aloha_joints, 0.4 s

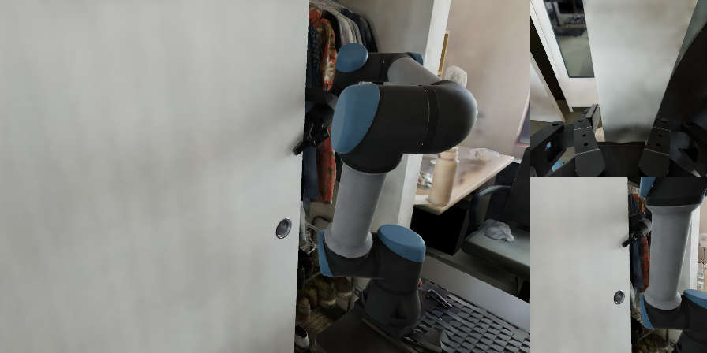R joints -225 -113 105 -31 -52 -154, 293 111 428, -1 87 -50, 100 1 1, 47. Camera -342 732 702, 71 -59 -38, -64 -77 0
[-3.919, -1.972, 1.831, -0.536, -0.913, -2.690, 0.56]

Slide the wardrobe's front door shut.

[-3.961, -1.960, 1.819, -0.512, -0.954, -2.730, 0.56]
